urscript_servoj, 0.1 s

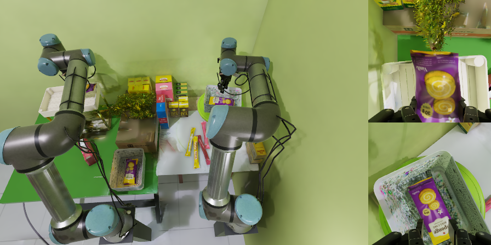R joints 79 -63 72 -97 -93 -62, 681 -324 229, -5 -5 -100, -77 64 0, 40. L joints 96 -60 58 -87 -90 -84, 683 513 306, 0 1 -100, -100 0 0, 57. Camera -135 -48 1098, 56 -1 -83, -6 -100 -2
servoj([1.3717, -1.0979, 1.2502, -1.6880, -1.6306, -1.0756]) # right
rq_move(138) # right
servoj([1.6839, -1.0542, 1.0043, -1.5227, -1.5683, -1.4649]) # left
rq_move(90) # left

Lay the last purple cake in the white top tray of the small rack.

rq_move(136) # right
servoj([1.7755, -1.0055, 0.9233, -1.4904, -1.5683, -1.4792]) # left
rq_move(89) # left
